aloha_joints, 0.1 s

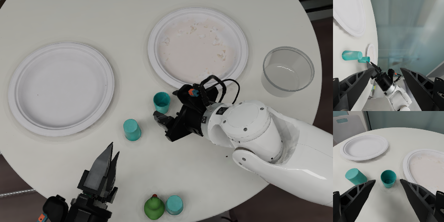R joints -82 -48 52 -114 47 42 -17, 448 -73 62, 65 38 -66, 50 -87 0, 56. L joints 128 -85 -92 -120 -90 37 -11, 343 64 165, 78 -62 0, 1 0 100, 60. Camera 168 20 750, 35 -12 -93, -31 -95 0
[2.241, -1.481, -1.600, -2.096, -1.567, 0.648, -0.187, 0.84, -1.437, -0.841, 0.914, -1.984, 0.819, 0.727, -0.289, 0.77]

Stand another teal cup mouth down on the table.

[2.241, -1.481, -1.600, -2.096, -1.567, 0.648, -0.187, 0.83, -1.407, -0.845, 0.881, -1.953, 0.822, 0.711, -0.292, 0.77]
